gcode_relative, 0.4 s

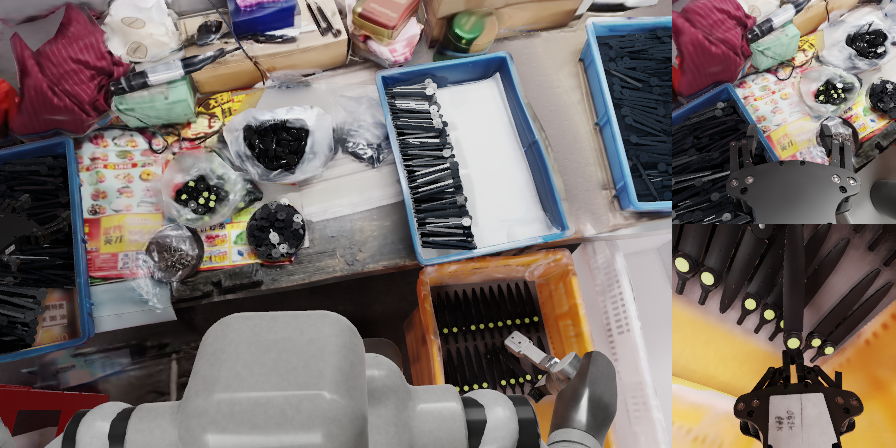R 74 -521 -247, -1 0 -100, 66 -75 0, 6. L 357 424 254, 75 -33 -58, -40 -92 1, 70. Camera 25 -38 1141, 32 -2 -95, -3 -100 1

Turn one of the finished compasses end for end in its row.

T1 G91 G1 X-11.0 Y-2.8 Z-6.3 A0.0 B0.1 C-29.2 S0.0
